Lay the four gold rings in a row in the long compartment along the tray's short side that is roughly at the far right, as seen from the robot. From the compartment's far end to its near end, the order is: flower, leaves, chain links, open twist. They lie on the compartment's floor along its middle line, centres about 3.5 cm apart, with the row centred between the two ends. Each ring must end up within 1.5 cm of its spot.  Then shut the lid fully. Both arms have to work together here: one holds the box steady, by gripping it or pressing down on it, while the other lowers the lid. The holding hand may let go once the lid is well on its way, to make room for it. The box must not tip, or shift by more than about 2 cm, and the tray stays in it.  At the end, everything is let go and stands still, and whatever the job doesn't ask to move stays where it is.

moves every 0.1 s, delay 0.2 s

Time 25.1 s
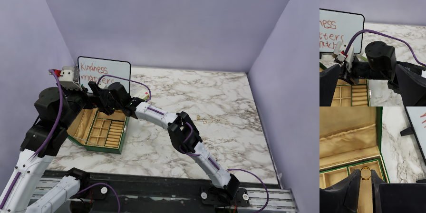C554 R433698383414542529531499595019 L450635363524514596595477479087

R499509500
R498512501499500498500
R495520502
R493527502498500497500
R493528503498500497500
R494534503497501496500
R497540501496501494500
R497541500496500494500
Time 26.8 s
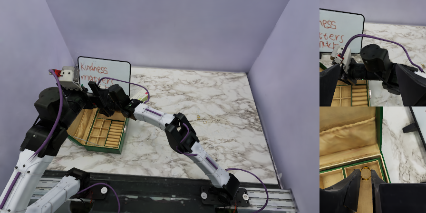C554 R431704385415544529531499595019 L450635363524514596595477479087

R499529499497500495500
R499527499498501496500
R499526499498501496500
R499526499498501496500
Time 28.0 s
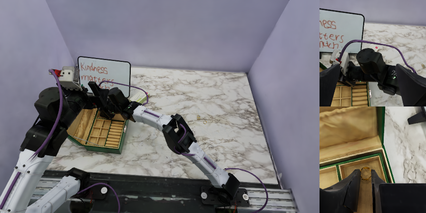C554 R431711385416547528532501595019 L450635363524514596595477479087

R500502498
R501502499
R501502499
R501502499
R501502499
R501502499500499499514
R501502499500499499507
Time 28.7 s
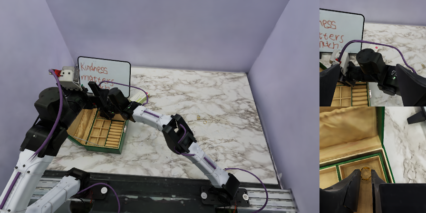C554 R431711385416547528532501595019 L450635363524514596595477479087

R501502499500500499505
hold
hold
hold
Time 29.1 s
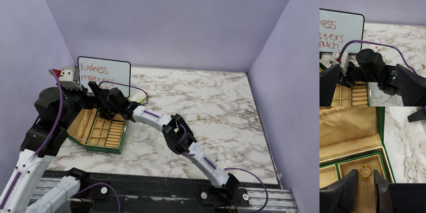C554 R431712384417548528532501595026 L450635363524514596595477479087

hold
R499496500501499501500
R499491500
R499478500502499503500
R498464501503499505500
R507447502505500507500
R516431502506501508500
R530432503506503507500
R538433508506504508500
R543442513507505508500
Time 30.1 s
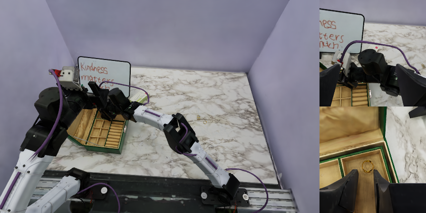C554 R436709381418551527532502595026 L450635363524514596595477479087

R533452517507505508500
R535460520506505507500
R536464518506505506500
R544466513506505505500
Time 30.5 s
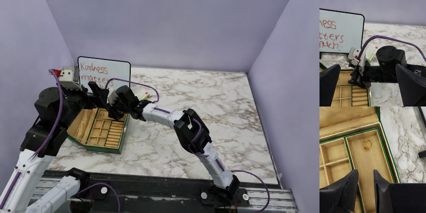C554 R447702381419551530536502593026 L450635363524514596595477479087

R534461513507504506500
R534455515508504507505
R534455515508504507505
R543463512507504505500
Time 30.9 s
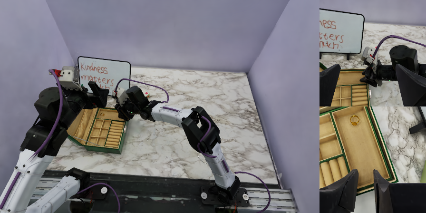C554 R459703381423554533540502591027 L450635363524514596595477479087

R535465513507503505500
R536467513507503505500
R536471512507503505500
R544476508505503503500
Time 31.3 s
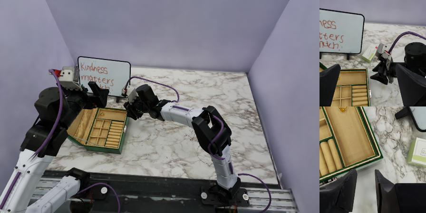C554 R471701382425555537545501589030 L450635363524514596595477479087

R535474509506502504500
R535473511506502505500
R536476508506502504500
R543482506505502503500
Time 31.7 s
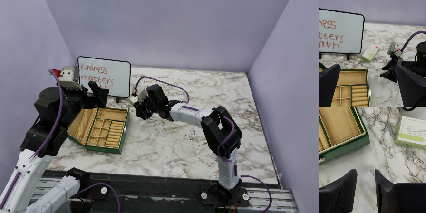C554 R483701383429558539549501587030 L450635363524514596595477479087

R534481507506502504500
R535480509506502504505
R535481508506502503505
R542484507506502503500
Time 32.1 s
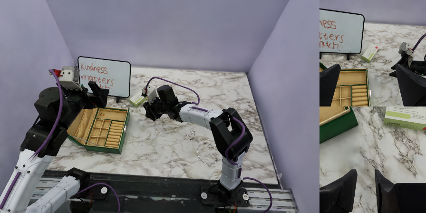C554 R495703382432560541553501585032 L450635363524514596595477479087

R534482508506501503500
R536483508506501503500
R535484507506501502500
R543489503504501501500
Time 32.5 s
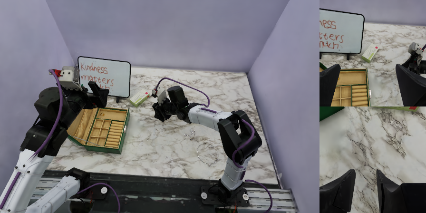C554 R507704383435561544556501583035 L450635363524514596595477479087

R535488504505501501500
R536488504504501501500
R537491502504501500500
R544495500503501500500
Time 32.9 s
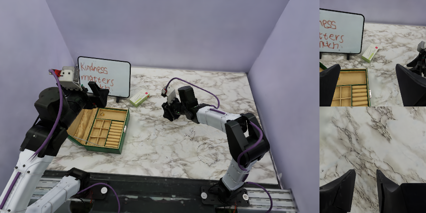C554 R519704384438562547560499580035 L450635363524514596595477479087

R537494500
R538493501503501500500
R537494500503500500500
R543496499502501499500
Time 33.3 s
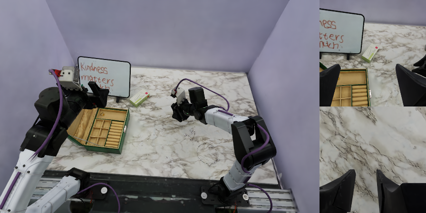C554 R531706384441564549563499577035 L450635363524514596595477479087

R535495498
R536495498502500499506
R536496497502500499506
R542498497502500499500
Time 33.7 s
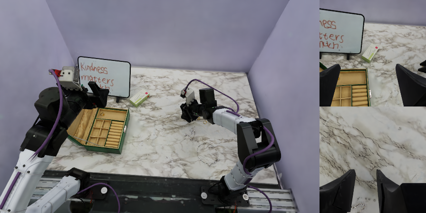C554 R543708385445566551567498575036 L450635363524514596595477479087

R547502498502502499500
R545504498502501498500
R534503496502500499500
R526503496
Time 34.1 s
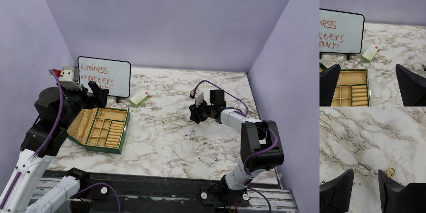C554 R556711384450569552570497571041 L450635363524514596595477479087

R521505496502498500500
R518506496
R514506497
R511507497501498501500
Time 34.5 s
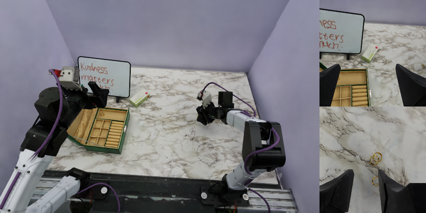C554 R564712384452569554571495570041 L450635363524514596595477479087

R509508496
R509508496500499501500
R509506497
R508505498
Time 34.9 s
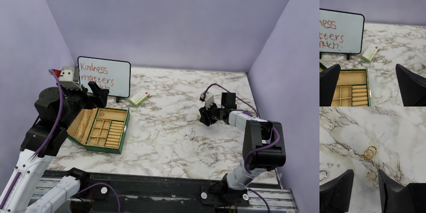C554 R567714384453570553571495570041 L450635363524514596595477479087

R507505498
R507505498
R505504498
R503502499
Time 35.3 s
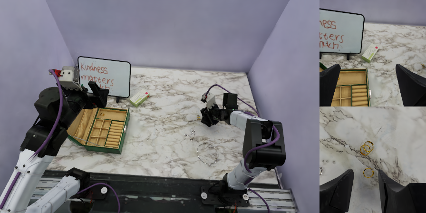C554 R569716384454571553571495570041 L450635363524514596595477479087

hold
hold
hold
hold
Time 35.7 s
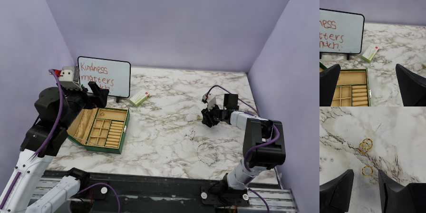C554 R570716383453571553571495570041 L450635363524514596595477479087

hold
R500498501
hold
hold
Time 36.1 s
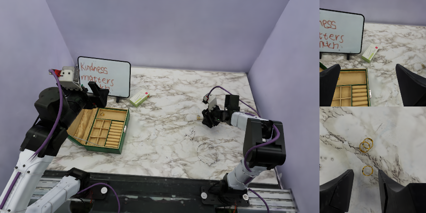C554 R570716383451569553570495571041 L450635363524514596595477479087

hold
R501501501499501499500
R502503502
R502505503498501499494
R503507503497501499494
R503505504498501499492
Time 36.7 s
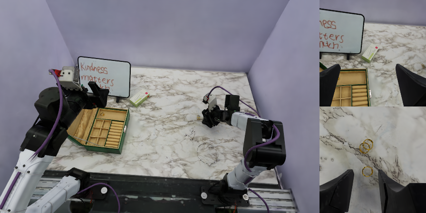C554 R570717383451569553570496571040 L450635363524514596595477479087

R503501505
R503497506
R502496506
R503496506
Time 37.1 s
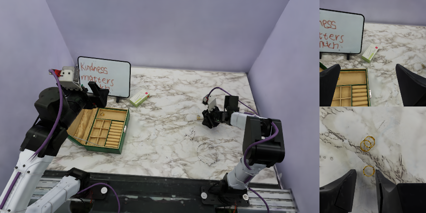C554 R570719383451570551570498571032 L450635363524514596595477479087

R503496506
R502499505499501499500
R502503504
R502507501497501499500
R501510497496501500500
R501510497496501500500
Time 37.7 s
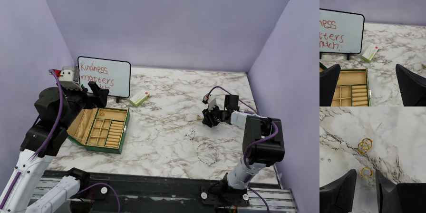C554 R570719384451570551570498571032 L450635363524514596595477479087

R501507498497501499500
R501507498497501499500
R501506498497501499500
R501505499
